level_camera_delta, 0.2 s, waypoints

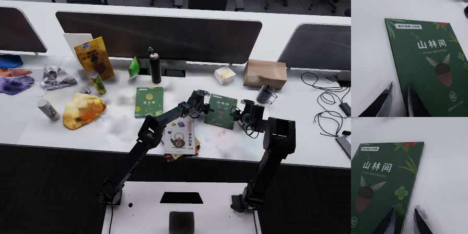R 369 962 639, -22 66 72, 95 31 0, 26. L 197 963 687, 61 62 49, 78 -36 -51, 22. Camera 978, 1 84 54, 100 -1 0

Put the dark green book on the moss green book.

R485510496496501501501 L511511488498498502499
